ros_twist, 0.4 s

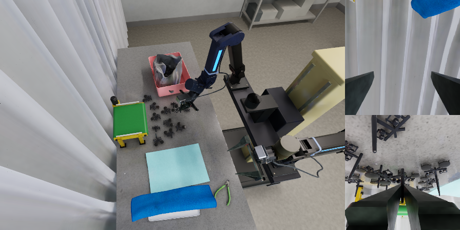R 351 -163 69, 61 22 -76, -35 94 0, 4. L 247 251 290, 99 -1 -10, 0 100 -9, 86. Camera 514 405 934, -10 -53 -84, -98 19 0

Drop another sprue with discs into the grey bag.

right_twist: {linear: {x: -0.018, y: -0.080, z: 0.224}, angular: {x: 0.01, y: 0.00, z: -0.24}}
right_gripper: {position: 0.000}
left_twist: {linear: {x: 0.000, y: 0.000, z: 0.000}, angular: {x: 0.00, y: 0.00, z: 0.00}}
left_gripper: {position: 0.086}
